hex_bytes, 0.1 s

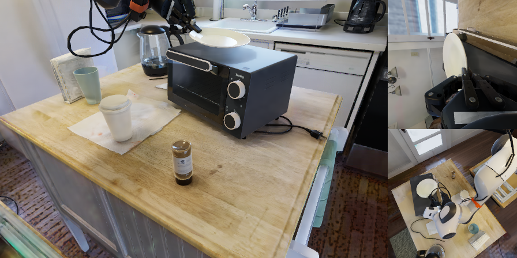R 1 140 758, 69 51 -52, -42 86 30, 5. Camera 405, -2 54 84, 100 4 0

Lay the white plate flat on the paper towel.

7F87FA7D98037EE7FAFF5
